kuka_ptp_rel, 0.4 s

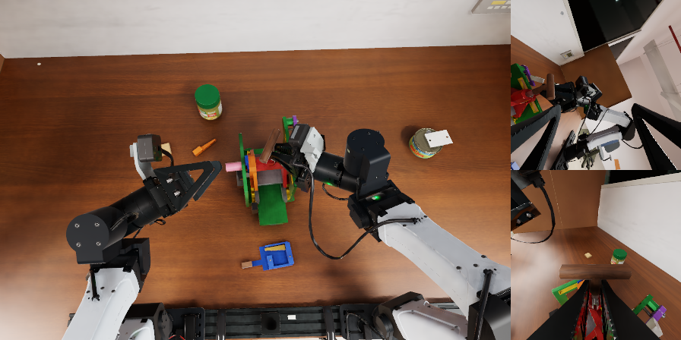R joints 20 82 38 25 -41 -16, 331 -9 204, 45 86 -24, 89 -45 5, 15. L joints 0 60 20 64 63 -91, 254 101 316, 43 -88 20, -39 2 92, 92. Camera 67 31 785, 36 0 -93, -2 -100 -1

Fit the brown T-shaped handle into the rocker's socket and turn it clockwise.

R: PTP_REL {A1 0.02, A2 1.88, A3 -2.03, A4 4.57, A5 -0.01, A6 0.35}
R: GRIP(0.0)
L: GRIP(92.3)
